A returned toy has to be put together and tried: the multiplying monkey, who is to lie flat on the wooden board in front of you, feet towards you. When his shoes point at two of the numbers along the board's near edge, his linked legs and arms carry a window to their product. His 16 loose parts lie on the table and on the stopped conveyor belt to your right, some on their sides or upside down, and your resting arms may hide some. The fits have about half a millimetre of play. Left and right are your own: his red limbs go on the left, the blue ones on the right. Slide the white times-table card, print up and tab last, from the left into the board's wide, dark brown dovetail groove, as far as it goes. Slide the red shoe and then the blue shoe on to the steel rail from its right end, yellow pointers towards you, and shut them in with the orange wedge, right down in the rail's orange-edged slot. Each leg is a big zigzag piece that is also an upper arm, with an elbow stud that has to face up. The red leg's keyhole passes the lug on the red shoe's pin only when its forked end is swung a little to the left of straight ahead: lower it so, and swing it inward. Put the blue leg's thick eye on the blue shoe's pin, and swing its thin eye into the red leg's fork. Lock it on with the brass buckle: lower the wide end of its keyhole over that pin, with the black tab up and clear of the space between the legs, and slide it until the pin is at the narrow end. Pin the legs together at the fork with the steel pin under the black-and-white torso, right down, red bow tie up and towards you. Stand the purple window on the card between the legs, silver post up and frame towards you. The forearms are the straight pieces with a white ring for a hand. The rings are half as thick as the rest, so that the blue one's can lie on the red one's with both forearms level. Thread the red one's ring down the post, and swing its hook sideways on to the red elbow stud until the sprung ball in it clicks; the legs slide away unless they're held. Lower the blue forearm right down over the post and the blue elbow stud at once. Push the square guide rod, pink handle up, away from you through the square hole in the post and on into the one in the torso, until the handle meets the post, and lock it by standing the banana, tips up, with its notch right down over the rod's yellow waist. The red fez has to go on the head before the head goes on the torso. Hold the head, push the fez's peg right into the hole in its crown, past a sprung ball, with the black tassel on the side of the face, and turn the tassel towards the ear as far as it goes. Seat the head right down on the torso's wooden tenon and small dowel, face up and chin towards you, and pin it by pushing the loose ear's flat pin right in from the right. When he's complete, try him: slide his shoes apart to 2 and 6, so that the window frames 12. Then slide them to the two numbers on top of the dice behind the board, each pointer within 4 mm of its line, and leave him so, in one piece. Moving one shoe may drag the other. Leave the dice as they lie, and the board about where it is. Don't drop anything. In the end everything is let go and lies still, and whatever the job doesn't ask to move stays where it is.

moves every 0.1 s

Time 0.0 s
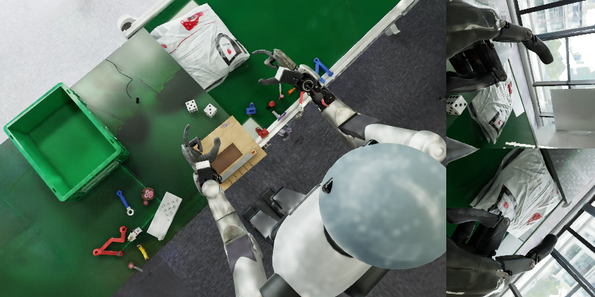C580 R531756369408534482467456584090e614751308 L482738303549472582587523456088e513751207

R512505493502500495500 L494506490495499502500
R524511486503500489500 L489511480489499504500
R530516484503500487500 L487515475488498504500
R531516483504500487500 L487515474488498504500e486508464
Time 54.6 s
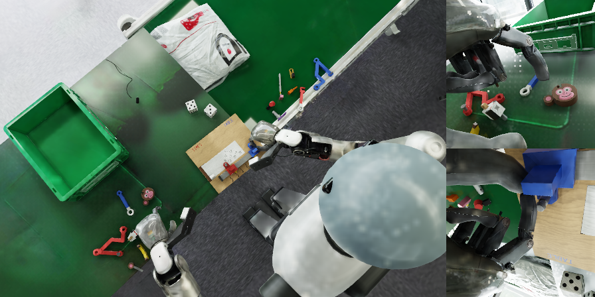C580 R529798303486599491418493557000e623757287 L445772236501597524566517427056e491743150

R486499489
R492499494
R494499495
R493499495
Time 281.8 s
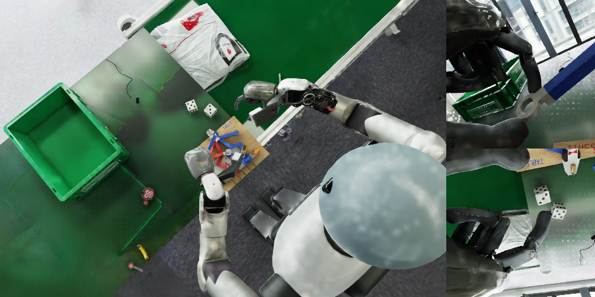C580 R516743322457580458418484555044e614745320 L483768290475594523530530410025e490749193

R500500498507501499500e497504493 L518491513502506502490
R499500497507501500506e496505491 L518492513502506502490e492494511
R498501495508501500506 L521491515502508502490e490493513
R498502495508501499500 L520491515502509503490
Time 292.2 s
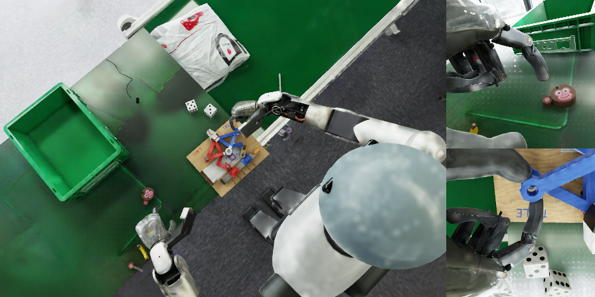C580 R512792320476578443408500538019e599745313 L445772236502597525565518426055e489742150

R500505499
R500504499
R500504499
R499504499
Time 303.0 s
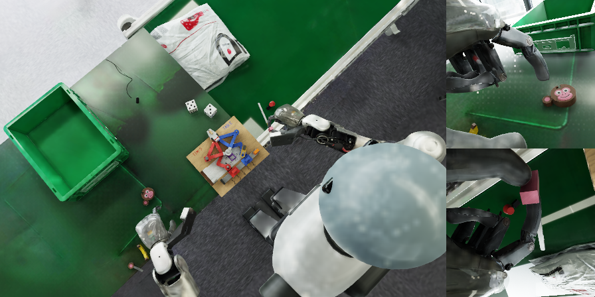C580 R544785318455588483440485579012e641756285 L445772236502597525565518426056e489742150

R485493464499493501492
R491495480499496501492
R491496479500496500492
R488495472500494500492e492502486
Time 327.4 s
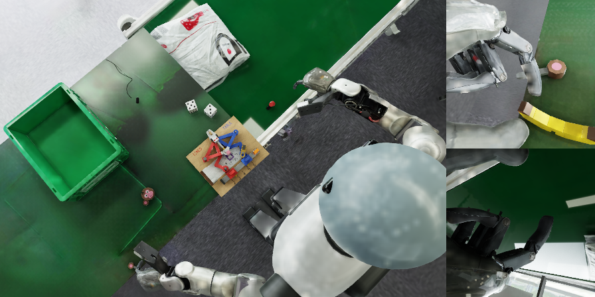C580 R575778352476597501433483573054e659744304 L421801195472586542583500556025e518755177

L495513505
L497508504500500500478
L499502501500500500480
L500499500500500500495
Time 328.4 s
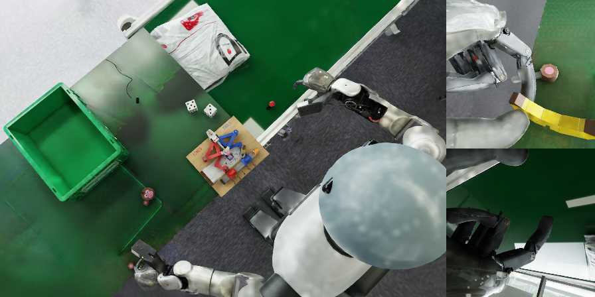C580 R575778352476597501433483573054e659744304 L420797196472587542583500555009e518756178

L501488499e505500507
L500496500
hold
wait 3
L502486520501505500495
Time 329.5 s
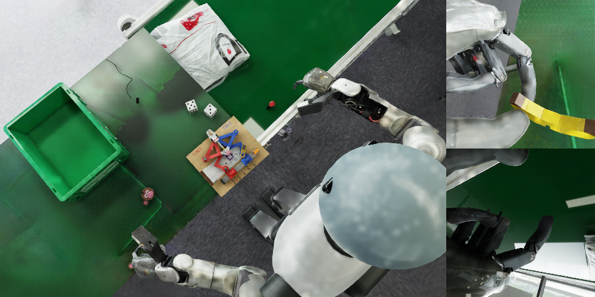C580 R575778352476597501433483573054e659744304 L423785212480585548590497543009e519756183

L503488522502505500495e500500513
Re500500499 L501495509e499500501
L504496515501504500495
L508494527501507500495
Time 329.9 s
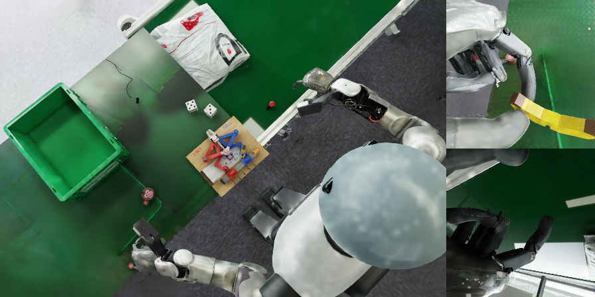C580 R574778352476597501433483573054e659744304 L424782220483584551593496537009e519755185

L509492535502509500495
L506494523502506499495
Re500500500 L502497509e498500500
L505498516501504500495
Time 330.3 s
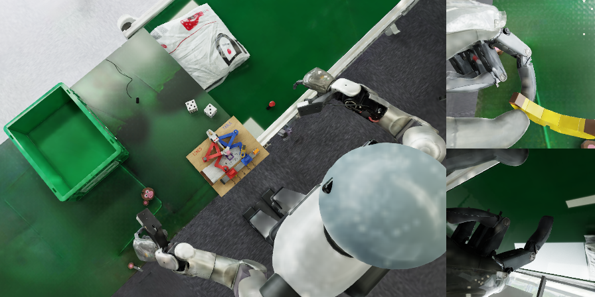C580 R575778352476597501433483573054e659744304 L427780228487583554595495530009e518755187

L509498528501508500495
Re500500500 L507499521501505500495e498500502
L507499521501505500495
L506500516501505499495
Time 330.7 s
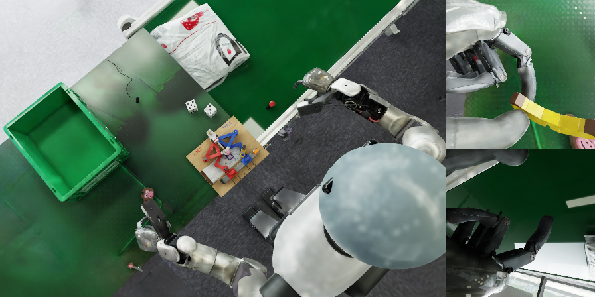C580 R575778352476597501433483573054e659744304 L430779237492582556597495522009e518755188

Re500500500 L503500509501503500495e498500501
L506499516501505500495
L512499528501508500495
L514497533501510500495
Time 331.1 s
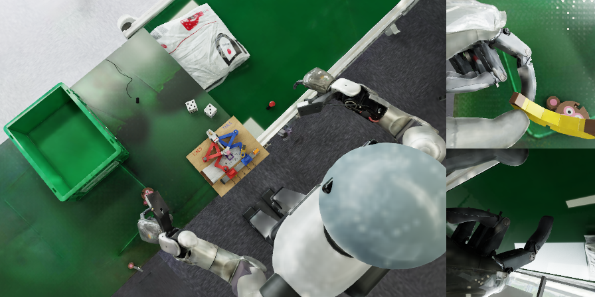C580 R575778352476597501433483573054e659744304 L433779245497581558599494513009e517755190

L510498522501507499495
L511498522501507500495
L516499528501509500495
L519498533501510500495
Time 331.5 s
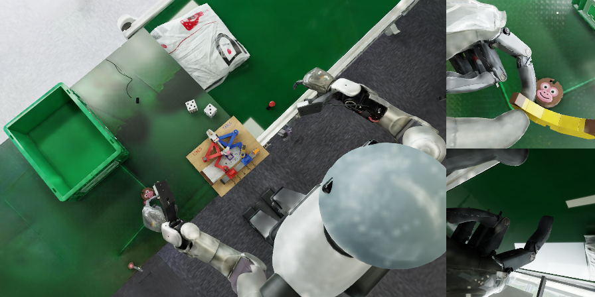C580 R575778352476597501433483573054e659744304 L439778256504580559600494502009e517755192

L512499521501507500495
L513499521501507500495
L518499526501509500495
L521498531501511500495
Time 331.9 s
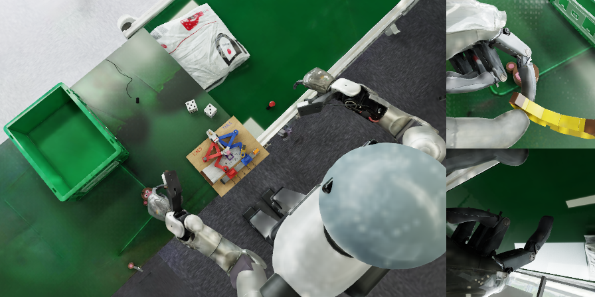C580 R575778352476597501433483573054e659744304 L445777266511580560599495489009e516754194

L514500520500507500495
L515500519500507500495
L522500523500510501495
L526499527500512501495
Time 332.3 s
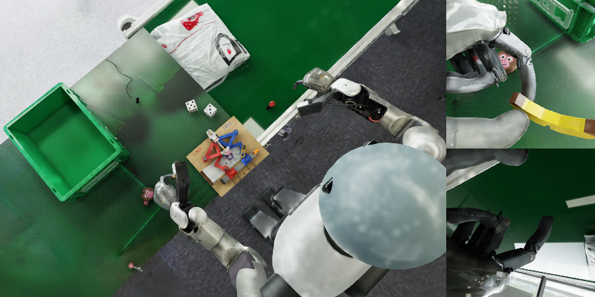C580 R575778352476597501433483573054e659744304 L453777274517580558597496477009e516754197

L517501518500508500495
L517501517500508500495
L523501521500510501495e494500500
L528500525500512502495e492500501
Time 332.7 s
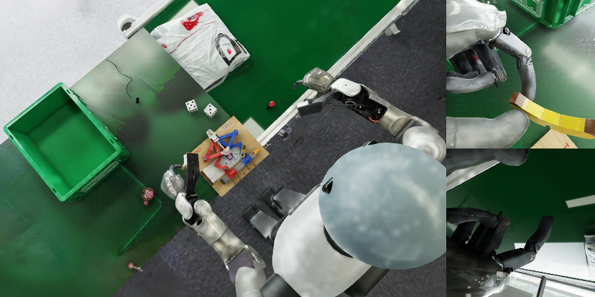C580 R575778352476597501433483573054e659744304 L462777283524580555593497464009e515754198

L517501515499508501495
L518501513499508501495
L526501516499511502495
L531501519499513502495
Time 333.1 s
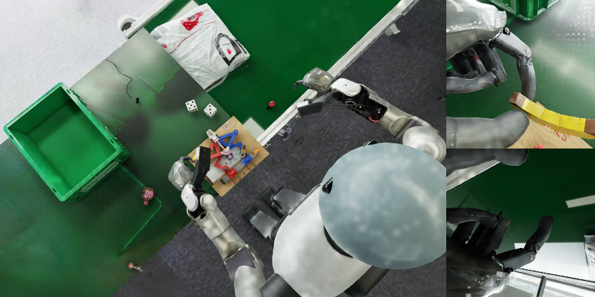C580 R575778352476597501433483573054e659744304 L471777289530581550587498451009e513753199

L518500512499508501495
L519501511499508501495e492500499
L527503513498511502495e491500500
L530505513498512503495
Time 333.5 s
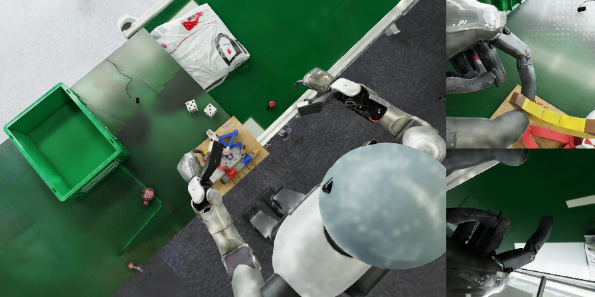C580 R575778352476597501433483573054e659744304 L481778295535582545579499439009e512753200

L528507511498512503495
L525510508498510503495
L520509506498508502495
L516508504498507501495e491499500
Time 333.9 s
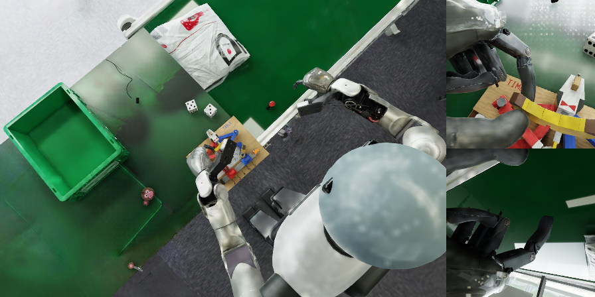C580 R575778352476597501433483573054e659744304 L491781298538585538570500429009e511753201

L513506504499506501495e490499500
L506509501499503502495
L503509500
L501509500
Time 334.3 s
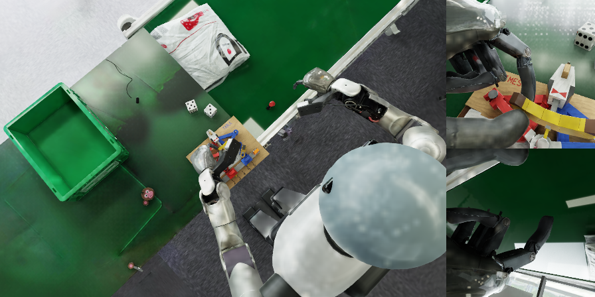C580 R575778352476597501433483573054e659744304 L493784299538585536567501426009e509752201

L501508500
L502507500e492499498
L502506500499501500495e491499498
L499507498
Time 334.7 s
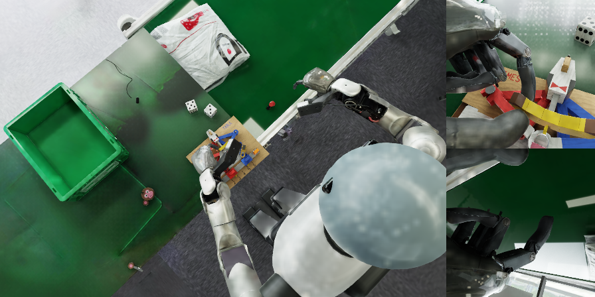C580 R575778352476597501433483573054e659744304 L494786299538586535567500426009e507752200

L500505499
L501503500
L501502500
hold
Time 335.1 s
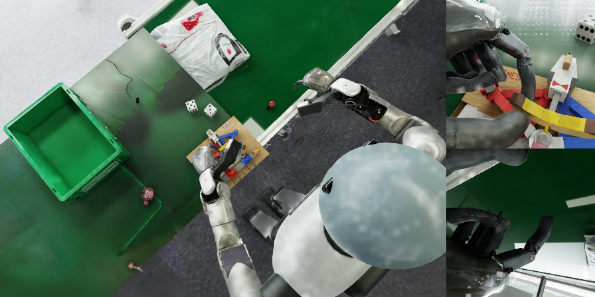C580 R575778352476597501433483573054e659744304 L494787299538586535567500426009e507752200

hold
L500503499
L500506499500501500495
L500505499
L499502499
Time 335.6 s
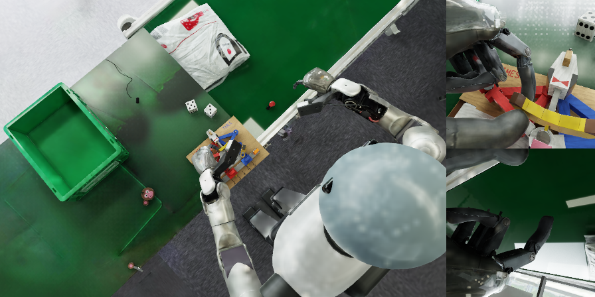C580 R575778352476597501433483573054e659744304 L494788299539586534566500425009e506752200

L499502499
L499504499
L500505499
L501504498
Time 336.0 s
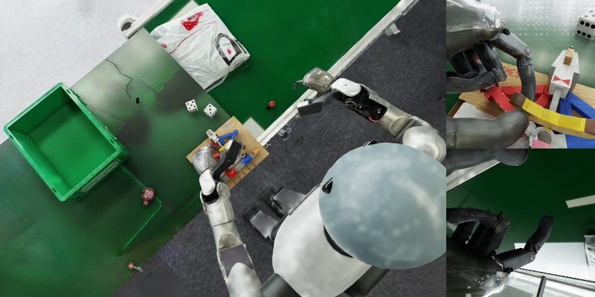C580 R575778352476597501433483573054e659744304 L494789299539586535566500425009e506752200

L501503498e493500497
L501502498e493500497
L498504499
L499504500
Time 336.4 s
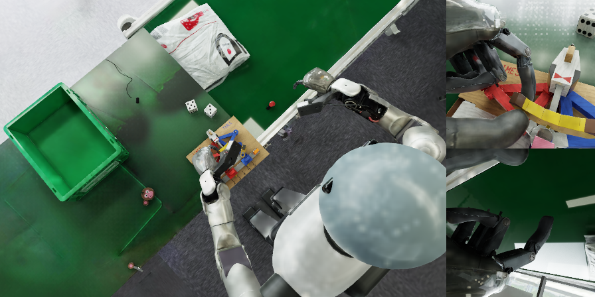C580 R575778352476597501433483573054e659744304 L494790298538586534566500425009e505752200

L500505500
L501505500
L501503500
hold
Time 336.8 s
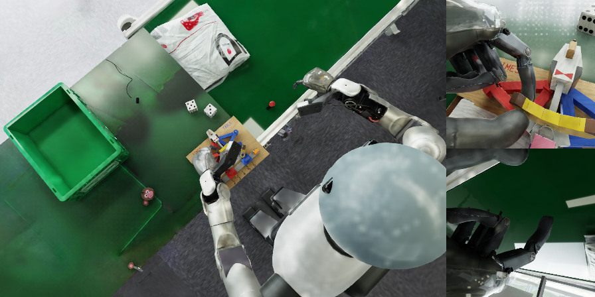C580 R575778352476597501433483573054e659744304 L494791298539586534566500425009e505752200

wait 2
L500502500
L500505500
L500504500
hold
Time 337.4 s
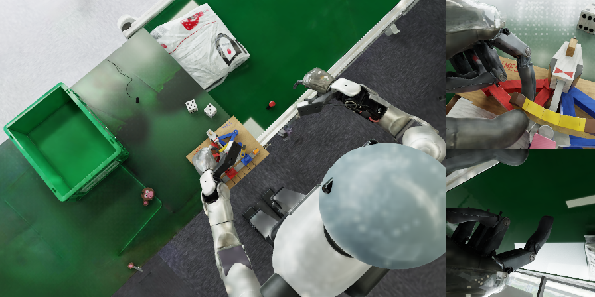C580 R575778352476597501433483573054e659744304 L494792298538586535566500425009e505752200

hold
hold
L500500499500500500521
L500500499500500500521
L500500499500500500513
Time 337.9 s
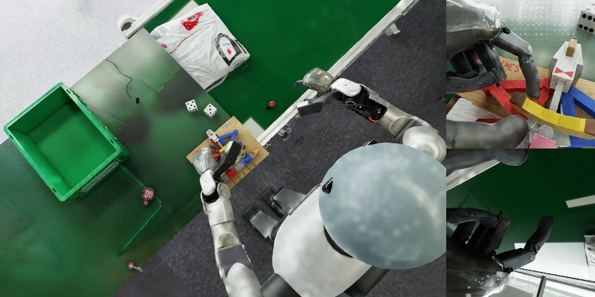C580 R575778352476597501433483573054e659745304 L494792298539586535566500425020e505752200

hold
hold
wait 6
R492512502500500497500 L499494499
R483524504500500495500 L497488498
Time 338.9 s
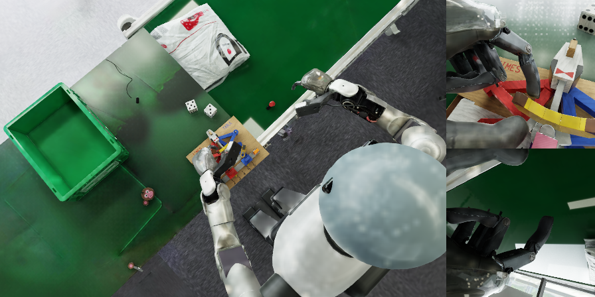C580 R573782352480598501433486573054e657745305 L494791298538586534566500425021e504752200

R480524504500500496500 L496486498
R479522506500499496500 L496483498
R478525506500499495500 L497479498
R479522506500499496500 L497480498
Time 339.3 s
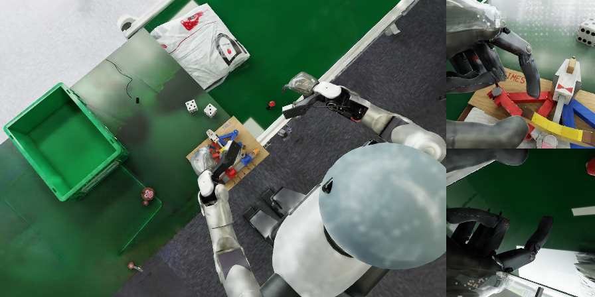C580 R566793354488599500431491572055e647749308 L493784297538586534566500425021e504752198

R478522505500499497500 L498489499
R478524506500500496500 L499497500
R479522504500500496500
R486511503
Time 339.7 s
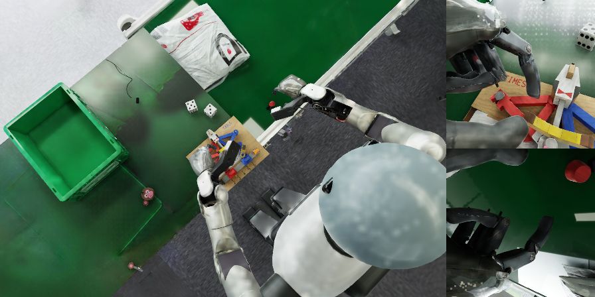C580 R559803355494600500430496572055e636751310 L492782297538586534566501425021e504752198

R489508503500499499496
R490511503500499498500
R489510503500500498500
R490508502
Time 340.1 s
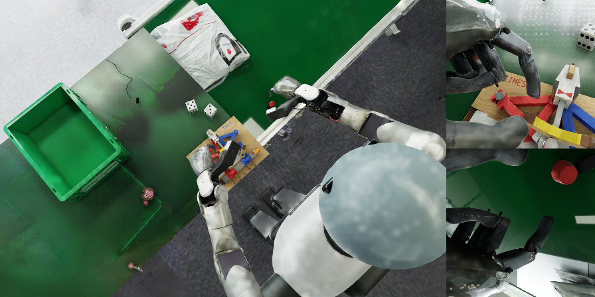C580 R555807356497600499430498571055e631751311 L492782297538586535566500425021e504752198

R492506502500500499500
R494505502
R494503502500499499500
R495503501
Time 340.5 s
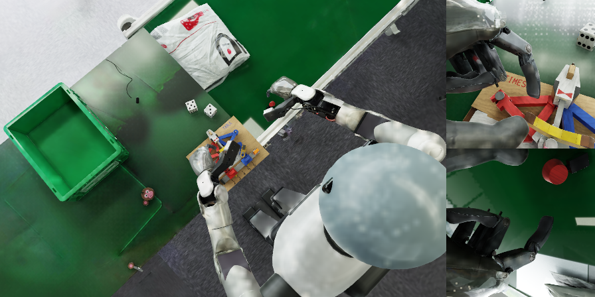C580 R553810357499600499429500571055e628751312 L492782297538586535566500425021e504752198

R495503501
R495504501500500499500
R496503501
R497500501
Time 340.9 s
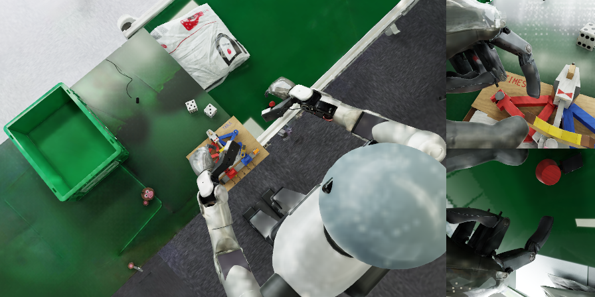C580 R552811357500600499429501571054e625751312 L492782297538586534566500425021e504752198

R499499501
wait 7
R500508501501501499487
R499516502502502498487
R499518500501502498489
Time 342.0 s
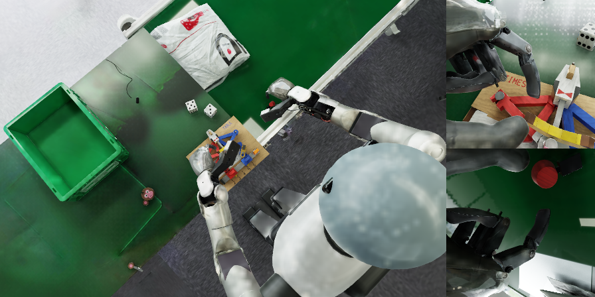C580 R552815358501600501431500572039e623751312 L492782297538586535566500425021e504752198

R498515499500501499494
R499514499
R499513499
R499507499500500500467
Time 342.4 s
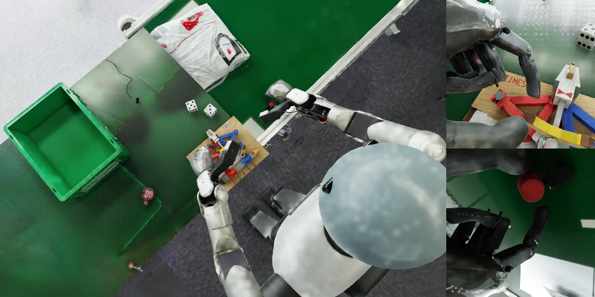C580 R552821358502600501431501572028e620751312 L492782297538586535566500425021e504752198

R499502499500500500467
R499500499500500500484
R500500499499500500484
R500501499499500500484
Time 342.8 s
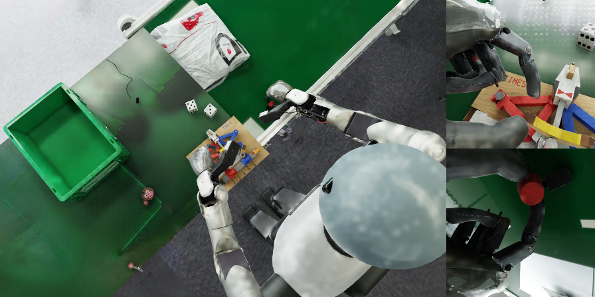C580 R552821357502600501431501572021e620751312 L492782297538586535566500425021e504752198

R500492500
R500483500
R502479501
R504481500
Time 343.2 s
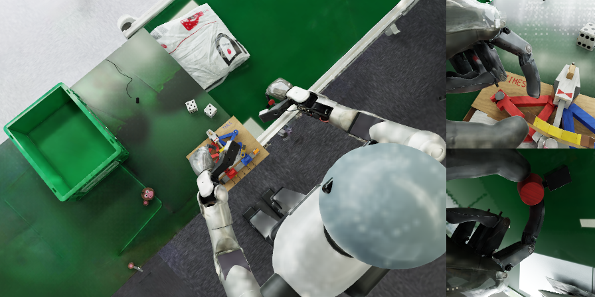C580 R551814357502600501431501572021e622751312 L492782297538586535566500425021e504752198

R503489500
R503498501
R503502500
R503502500
R502501500
R502501501
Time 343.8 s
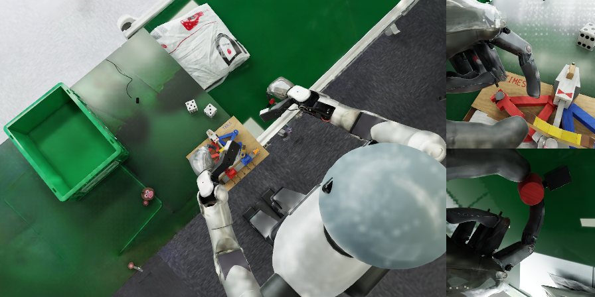C580 R551812357502600501431501572021e624751312 L492782297538586535566500425021e504752198

R502501501
hold
hold
hold
R488496492495502504490 L500489494502503506500
